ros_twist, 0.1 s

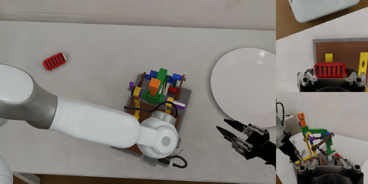R 431 -214 221, 58 72 -37, 72 -67 -17, 34. L 426 -45 80, 26 -7 -96, 27 96 0, 84. Camera 113 -1 1092, 42 3 -91, 8 -100 0

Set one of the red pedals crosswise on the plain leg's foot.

right_twist: {linear: {x: 0.000, y: 0.000, z: 0.000}, angular: {x: 0.00, y: 0.00, z: 0.00}}
right_gripper: {position: 0.035}
left_twist: {linear: {x: -0.002, y: 0.000, z: -0.028}, angular: {x: 0.00, y: 0.00, z: 0.00}}
left_gripper: {position: 0.043}
